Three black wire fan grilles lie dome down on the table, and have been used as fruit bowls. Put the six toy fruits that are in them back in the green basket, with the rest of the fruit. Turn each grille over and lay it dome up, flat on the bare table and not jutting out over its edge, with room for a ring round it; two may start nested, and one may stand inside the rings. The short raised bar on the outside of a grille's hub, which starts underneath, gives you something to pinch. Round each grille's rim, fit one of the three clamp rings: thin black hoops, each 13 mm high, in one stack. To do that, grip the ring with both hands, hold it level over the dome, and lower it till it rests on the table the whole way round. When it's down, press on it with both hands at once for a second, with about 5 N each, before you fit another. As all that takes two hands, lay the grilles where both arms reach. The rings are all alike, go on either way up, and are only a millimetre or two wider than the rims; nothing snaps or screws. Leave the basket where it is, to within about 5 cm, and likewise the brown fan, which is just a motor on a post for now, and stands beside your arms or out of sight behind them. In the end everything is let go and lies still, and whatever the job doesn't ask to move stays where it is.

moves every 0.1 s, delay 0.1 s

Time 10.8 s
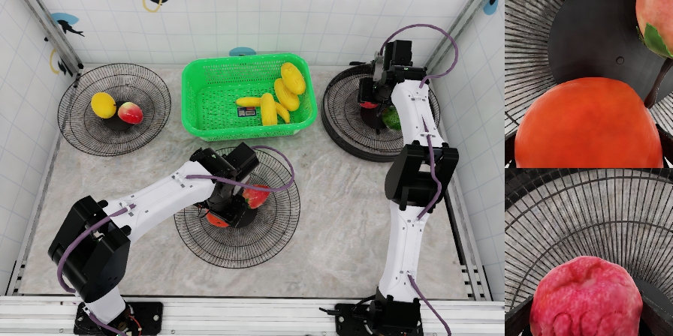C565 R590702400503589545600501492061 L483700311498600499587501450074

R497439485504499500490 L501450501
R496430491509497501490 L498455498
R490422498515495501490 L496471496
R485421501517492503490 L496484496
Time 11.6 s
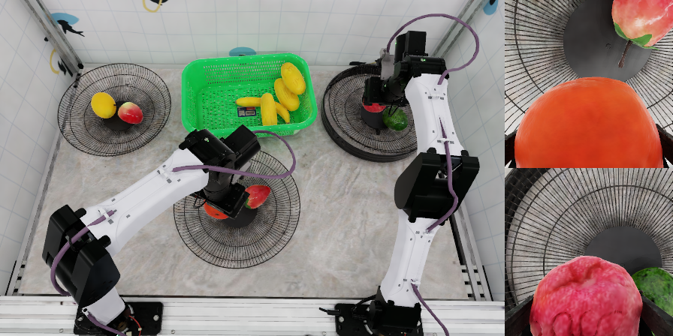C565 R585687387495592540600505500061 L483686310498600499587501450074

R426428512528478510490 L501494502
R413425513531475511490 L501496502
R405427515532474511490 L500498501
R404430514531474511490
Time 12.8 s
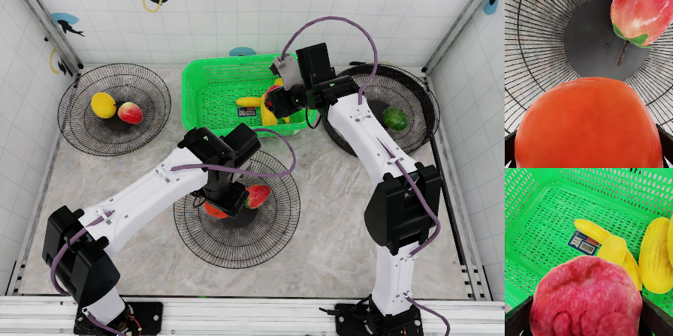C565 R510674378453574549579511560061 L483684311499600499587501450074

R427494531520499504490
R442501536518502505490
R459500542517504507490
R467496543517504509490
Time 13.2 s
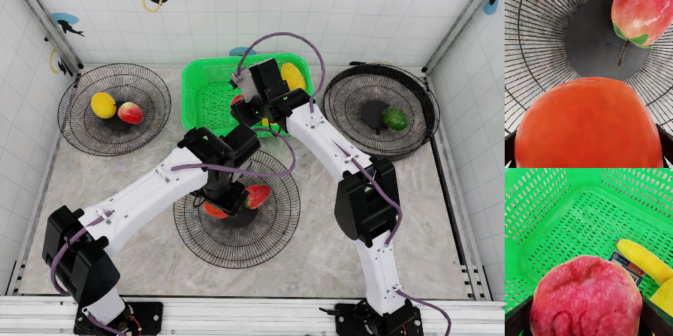C565 R492689381455575549576504565061 L483684311499600499587501450074

R469493544517504510490
R468492543516503511490
R468501540514502510490
R468510537512501509490
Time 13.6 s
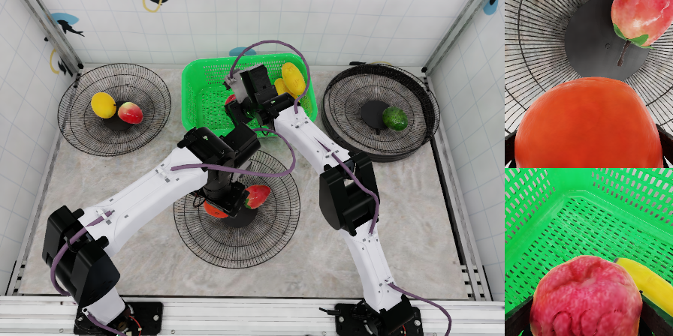C565 R488699390456573553578501563061 L483684311499600499587501450074

R468504534512501510490
R468495532513501510490
R475495521509501508490
R480495512507501507490
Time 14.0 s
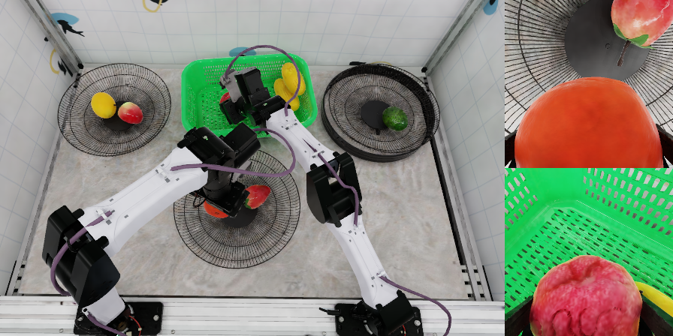C565 R483704399453567558578500563061 L483684311499600499587501450074

R483496505504501505490
R484496503504501505490
R484495503504501505490
R485496503504501505490
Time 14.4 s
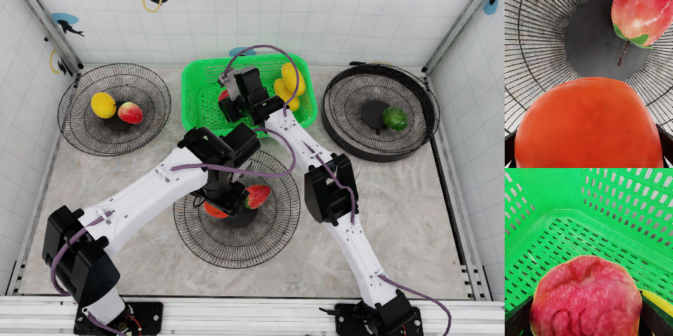C565 R483704399453566558578500562061 L483684311499600499587501450074

R486496503504500505490
R488495502503499504490
R492496502502499503490
R496496501
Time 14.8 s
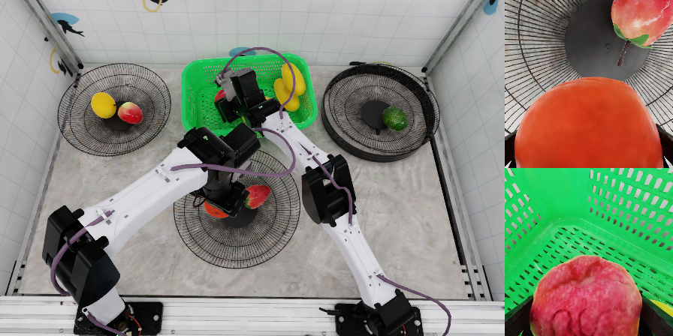C565 R480704400452563560578501562061 L483684311499600499587501450074

R499496501
R500496501
R500496501
R500496501
R500496500
R500497500
R500497500
R500497500
R500497500
R500497500
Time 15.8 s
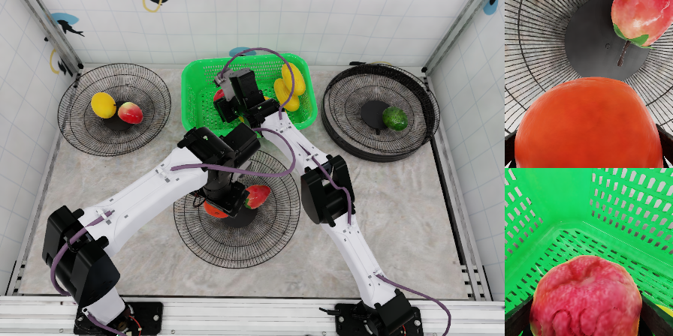C565 R479704400451563560578501562060 L483684311499600499587501450074

R501497501
R501497501
R502497501
R502497501
R502497501
R502497501
R502498501
R501498501
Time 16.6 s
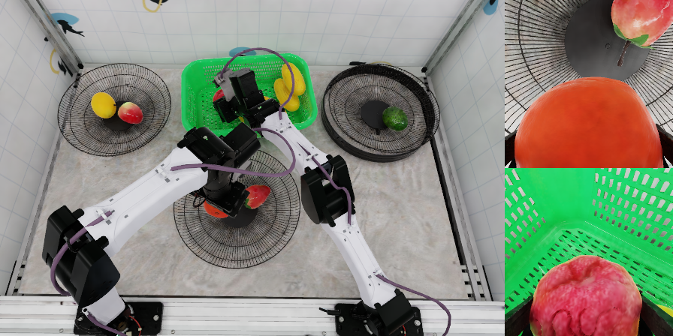C565 R479704400450563560578502563060 L483684311499600499587501450074

R501498501500501499521
R501497500500501499521
R501497501500501499517
R501497501
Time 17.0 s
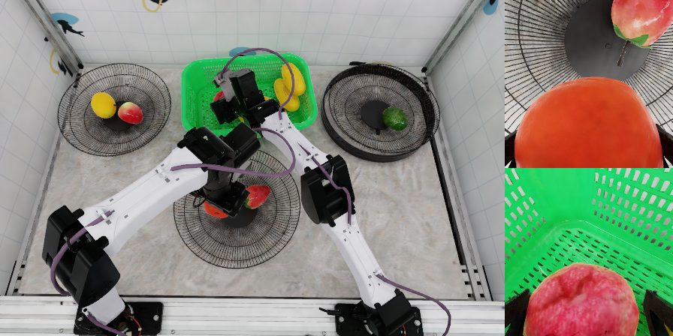C565 R479704399450563560578502563080 L483684311499600499587501450074

R501496501
R500496502
R505484496
R509473490
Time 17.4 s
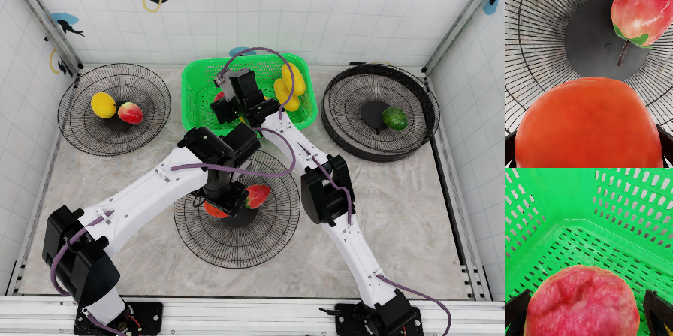C565 R479704399451564560578502563080 L483684311499600499587501450074

R514461484
R514436484505500503500
R513420485508500504500
R513418485508500505500
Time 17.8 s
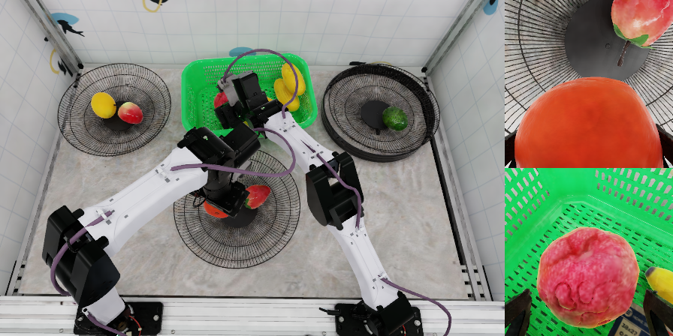C565 R484699392453568556578503562080 L483684311499600499587501450074

R515427484507500504500
R518440481504500502500
R536459483500497496500
R552473486498494491500
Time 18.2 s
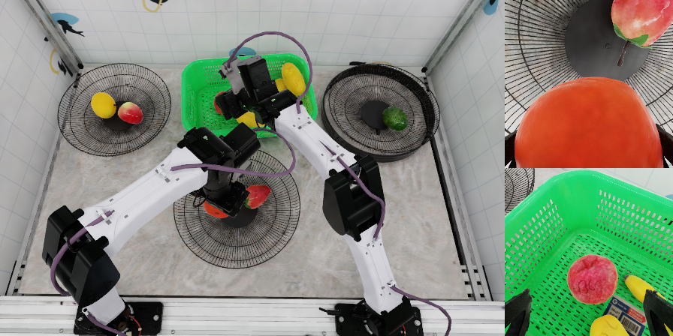C565 R487679388451563560578501563080 L483684311499600499587501450074

R575484487496492487500
R587490485495490486500
R590491481495489486500
R585490478495487486500
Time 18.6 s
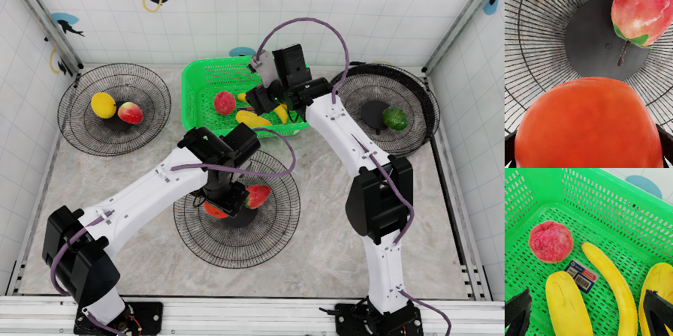C565 R514677388459572556576494565080 L483684311499600499587501450074

R581491476495487486505
R579494475495487486505
R579497473494488485500
R580499473494489485500
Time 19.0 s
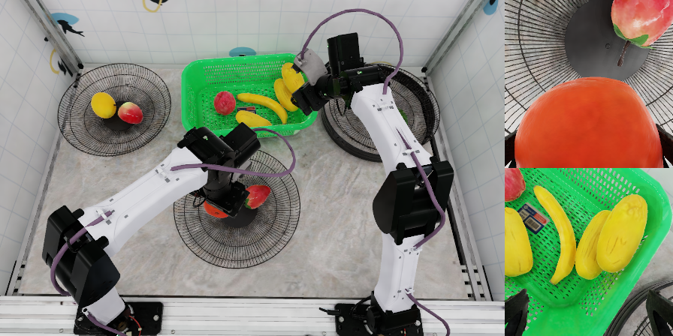C565 R542676386467580550571486569084 L483684311499600499587501450074

R580499474493491484500
R579496475494492484500
R580494478494493483500
R582498480492494481500
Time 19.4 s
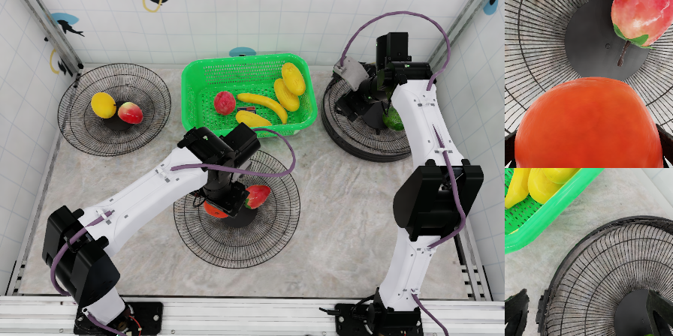C565 R570677381479587544566480573084 L483684311499600499587501450074

R580506480489496480500
R577519480485497480500
R562529479482497483500
R550528479482497486500
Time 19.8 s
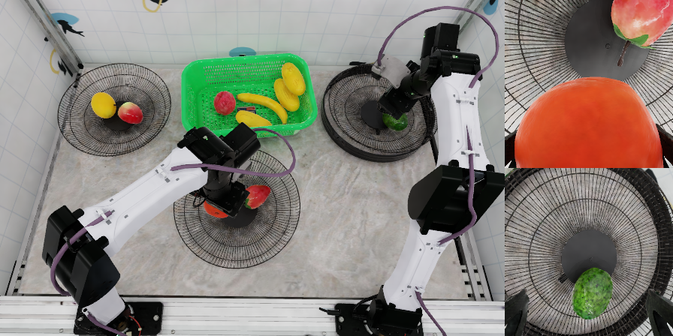C565 R596676380497592540561470573084 L483684311499600499587501450074

R528520481486497492500
R513513484489497496500
R503509486492498498500
R501509490494498500500
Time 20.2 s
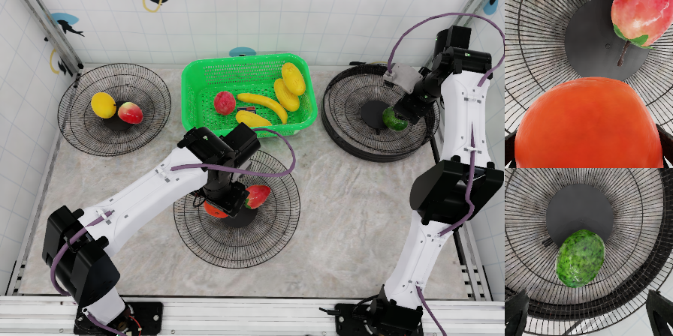C565 R603678378503594533558471576084 L483684311499600499587501450074

R500511490494499500500
R499511490494499501500
R500510491495499501500
R500509493495499501500
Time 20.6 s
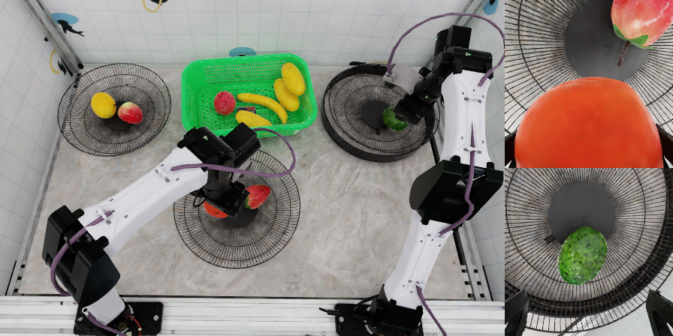C565 R602679377503595531557473578084 L483684311499600499587501450074

R500508495497500501500
R501505498
R501502499
R501498501
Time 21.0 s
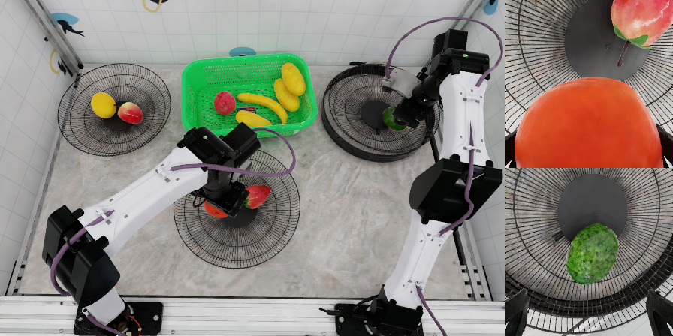C565 R602681375502596528557476579084 L483684311499600499587501450074

R501497501
R501497501
R500498501
R500497501
R500498501
R500498501
R500497501
R500498501
R501500502500507502500 L501489503505499497490
R503503504500515505500 L501477505510498495490
R506509506499525508500 L502467512515497492490
R507517507498532511500 L502463518518495491490
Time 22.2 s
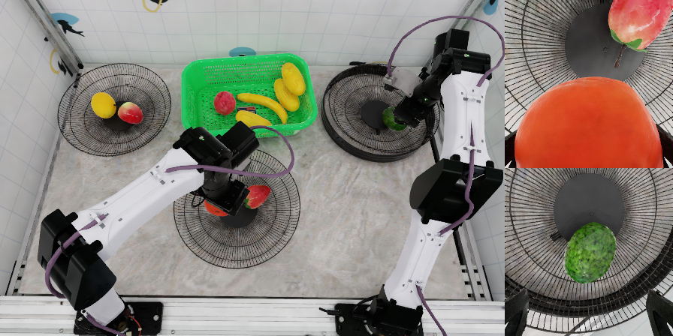C565 R603681377503595530564476573084 L484679312504600506587499451074

R506531508497527510500 L504464536522493491490
R503539509497520508500 L505465553526491490490
R500543511498512505500 L506468573530489489490
R500546516500507503500 L507469585533489489490
